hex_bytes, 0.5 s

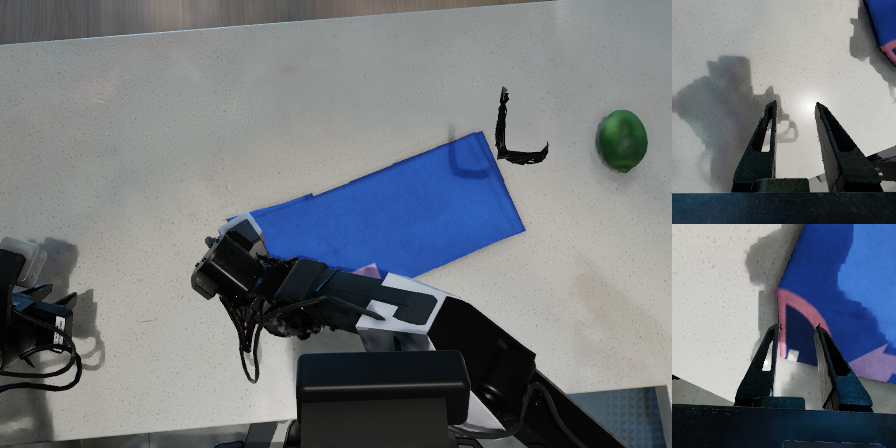R -100 945 153, -23 94 26, 87 8 49, 29. L -326 851 130, 18 84 51, 96 -4 -28, 29. Camera 1014, 0 97 25, 100 0 0

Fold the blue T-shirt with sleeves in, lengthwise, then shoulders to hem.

8187938738307EA837B407BE7A07BF8658077F1B36
